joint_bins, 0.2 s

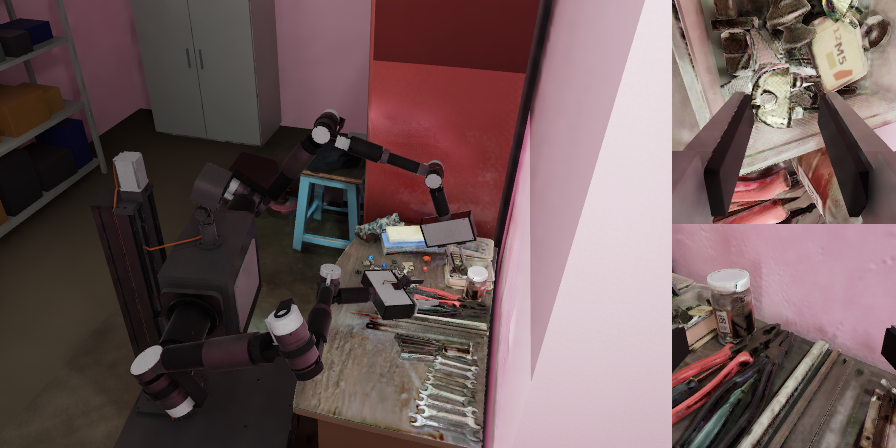R joints 26 80 -13 -106 30 63 99, 656 -15 147, 88 41 -22, 42 -91 0, 82. L joints -54 93 84 -70 -1 -54 93, 767 223 74, 35 -7 -93, 92 -14 35, 25. Torso joints 227. Base. Camera 531 -1170 1146, -9 82 -56, 99 10 0

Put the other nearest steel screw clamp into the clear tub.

128 128 128 128 128 128 128 255 144 131 132 155 125 127 131 0 128 128 128 128
